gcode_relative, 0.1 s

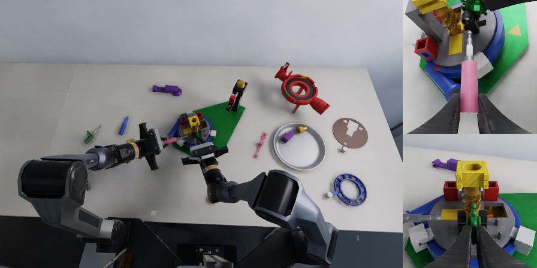R 322 48 81, 89 31 -33, 33 -94 0, 5. L 309 179 78, 50 -56 -66, -86 -31 -40, 16. Camera -17 24 871, 42 2 -91, 5 -100 0

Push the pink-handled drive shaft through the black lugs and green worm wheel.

T1 G91 G1 X0.5 Y0.5 Z0.0 A-0.3 B0.0 C-0.1 S0.0
T2 G91 G1 X0.0 Y0.0 Z0.0 A0.0 B0.0 C0.0 S0.0
